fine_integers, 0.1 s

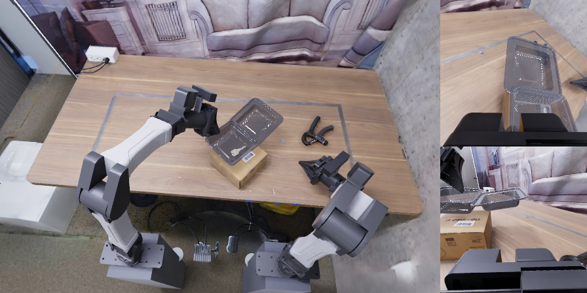R 332 -307 80, 73 67 -14, 68 -73 4, 0. L 395 4 159, 45 -67 -59, -64 -70 31, 1. Camera -108 -33 904, 51 2 -86, 6 -100 1
33183,-30729,8012,-19264,-8030,-16949,0,39521,405,15866,22765,-6828,9400,57

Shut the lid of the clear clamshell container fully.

33096,-29358,6749,-19251,-7522,-16474,0,39844,-2790,16775,21640,-8220,9470,0
